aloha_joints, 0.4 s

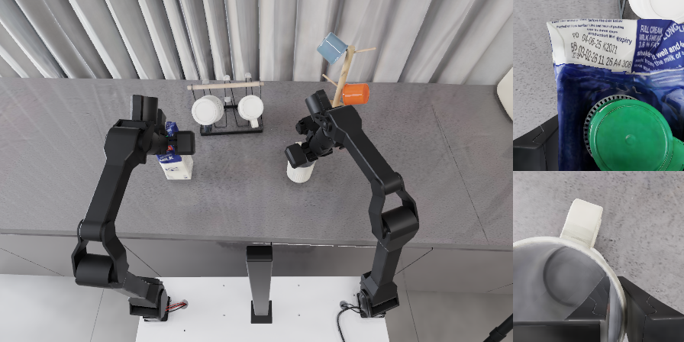R joints 19 109 105 -70 -2 -5, 396 -154 103, 27 13 -96, 41 -91 -1, 4. L joints -7 89 93 -59 -3 -5, 391 261 180, 58 -2 -81, -1 -100 1, 57. Camera -136 3 870, 53 1 -85, -1 -100 -2
[-0.122, 1.549, 1.622, -1.025, -0.051, -0.094, 0.66, 0.336, 1.898, 1.839, -1.217, -0.030, -0.079, 0.05]

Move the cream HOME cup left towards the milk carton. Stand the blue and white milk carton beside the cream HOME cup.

[-0.197, 1.559, 1.619, -1.017, -0.075, -0.111, 0.62, 0.380, 1.941, 1.889, -1.232, -0.022, -0.045, 0.01]
